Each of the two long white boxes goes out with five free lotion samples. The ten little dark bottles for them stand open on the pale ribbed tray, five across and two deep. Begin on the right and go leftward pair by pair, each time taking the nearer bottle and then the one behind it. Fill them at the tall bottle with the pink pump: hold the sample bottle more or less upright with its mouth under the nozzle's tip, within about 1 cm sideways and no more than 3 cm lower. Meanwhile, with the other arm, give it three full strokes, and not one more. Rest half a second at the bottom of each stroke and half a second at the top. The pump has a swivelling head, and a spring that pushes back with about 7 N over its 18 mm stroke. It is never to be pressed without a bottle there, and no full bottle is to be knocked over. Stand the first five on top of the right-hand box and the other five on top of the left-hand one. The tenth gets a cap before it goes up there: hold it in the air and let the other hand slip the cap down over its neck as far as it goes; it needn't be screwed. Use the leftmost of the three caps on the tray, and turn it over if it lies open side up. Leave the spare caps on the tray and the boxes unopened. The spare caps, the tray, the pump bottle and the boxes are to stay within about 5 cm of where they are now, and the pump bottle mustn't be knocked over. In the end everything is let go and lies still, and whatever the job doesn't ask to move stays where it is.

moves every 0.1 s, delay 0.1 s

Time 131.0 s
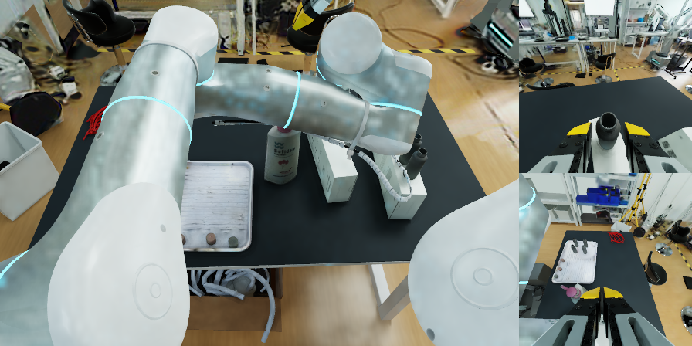C551 R520593424443582499497500600000e613505317 L548650438511571569599499485046e470580369

hold
L501497501
L499491485
L497485470
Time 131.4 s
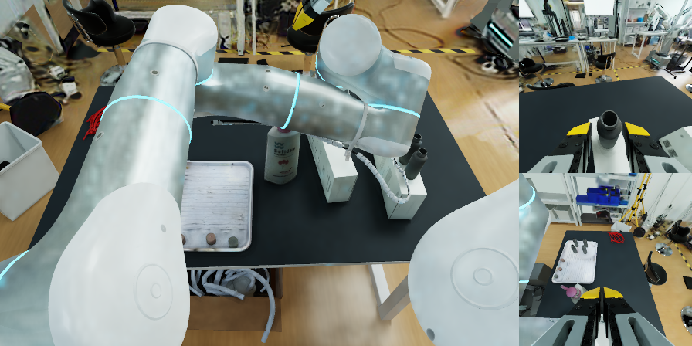C551 R520593424443582499497500600000e613505317 L547649436511571570599498486046e468578369

L498485449500505501500
L499487437500509501500
L500493434501521501500
L501497437501531501500e459459497
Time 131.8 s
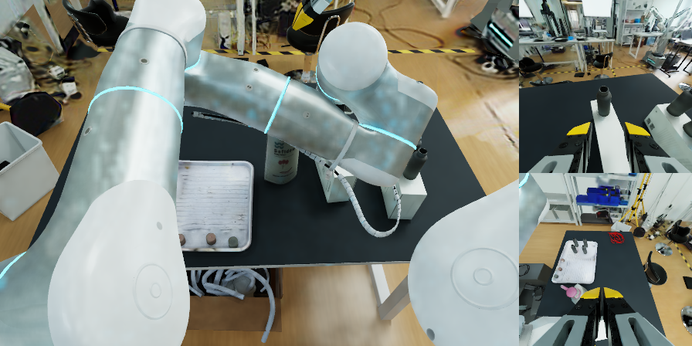C551 R520593424443582499497500600000e613505317 L550644412525570567595496468046e459567369

L489499439502534503511e452458493
L485505438501533503511
L467514441500532505506
L460508449500531503500
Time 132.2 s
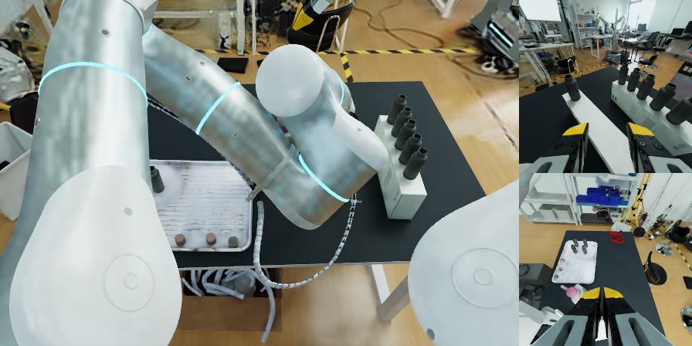C551 R520593424443582499497500600000e613505317 L551644388556568548567497426057e439551363

L440509462501528504500
L429512471501525504500
L414518482500512505500
L408518486499501504500
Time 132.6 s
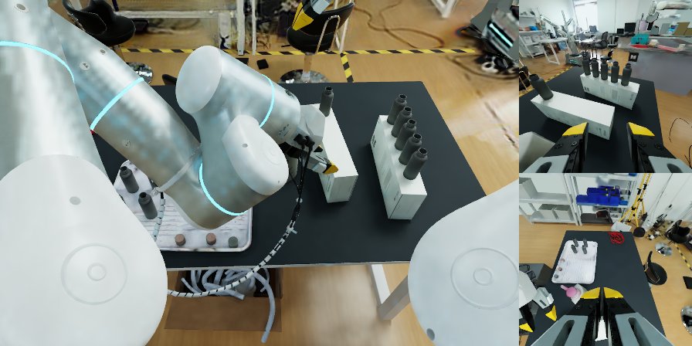C551 R520593424443582499497500600000e613505317 L529646375567568529539501408057e410541348

L412517484498500503500
L414515485497500502500
L413512493498499501500
L413510497499499501500
